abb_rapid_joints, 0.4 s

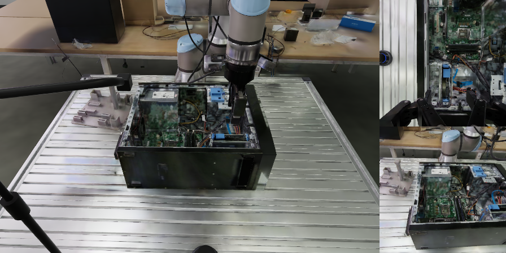R joints 91 -83 93 -101 -90 -89, 545 139 253, 0 0 -100, -100 -2 0, 70. Camera 1095 35 688, -75 -2 -67, -3 100 0
MoveAbsJ [90.6,-83.2,93.0,-101.0,-89.6,-89.3], vmax, fine, tool0;
g_MoveTo 69.9;

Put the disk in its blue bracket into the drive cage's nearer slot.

MoveAbsJ [90.6,-83.3,92.4,-100.3,-89.6,-89.3], vmax, fine, tool0;
g_MoveTo 69.7;
